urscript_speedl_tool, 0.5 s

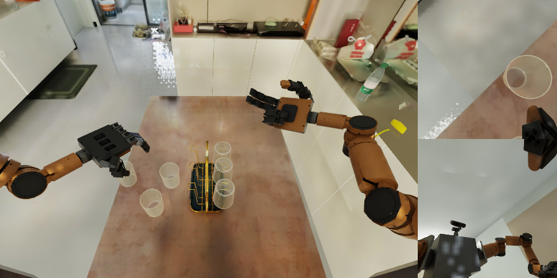R 238 423 617, -61 -77 -16, 79 -62 -3, 106, tips -93 -59 160, -143 -171 149, -120 -193 145, -37 -90 42, -19 -109 36. L -308 665 462, -1 100 -4, 4 4 100, 105, tips -95 61 159, -144 173 148, -120 194 145, -37 90 42, -19 109 34. Base. Head 0 49. Camera 799, 1 74 67, 100 -2 0

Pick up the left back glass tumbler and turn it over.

speedl(in_tool([0.000, 0.000, 0.000, 0.00, 0.00, 0.00]), a=5) # right
rq_move(75) # right
set_thumb([0.000, 0.000, 0.000]) # right
set_index([0.000, 0.000, 0.000]) # right
set_middle([0.000, 0.000, 0.000]) # right
set_ring([0.000, 0.000, 0.000]) # right
set_little([0.000, 0.000, 0.000]) # right
speedl(in_tool([0.112, -0.044, 0.017, 0.12, 0.01, -0.20]), a=5) # left
rq_move(78) # left
set_thumb([0.000, 0.000, 0.000]) # left
set_index([0.000, 0.000, 0.000]) # left
set_middle([0.000, 0.000, 0.000]) # left
set_ring([0.000, 0.000, 0.000]) # left
set_little([0.000, 0.000, 0.000]) # left
set_base([0.000, 0.000, 0.004])
set_head([0.00, 0.00])
